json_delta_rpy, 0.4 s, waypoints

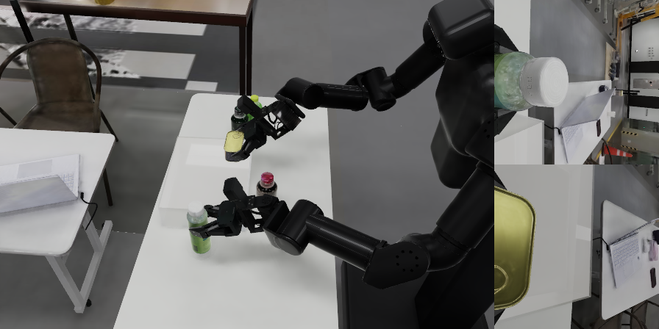R 610 -129 134, 76 7 -65, 10 -100 0, 102. L 664 189 147, 94 -2 -34, -1 -100 1, 49. Camera 461 865 1050, 7 -71 -70, -99 -10 0

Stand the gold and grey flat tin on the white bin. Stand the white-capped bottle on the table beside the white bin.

{"right": {"position": {"x": 44.8, "y": 51.7, "z": 6.3}, "rotation": {"roll": -0.1, "pitch": -0.3, "yaw": 2.7}, "grip": 0.57}, "left": {"position": {"x": 4.0, "y": -9.4, "z": -19.3}, "rotation": {"roll": 0.0, "pitch": -0.1, "yaw": -0.2}, "grip": 0.06}}
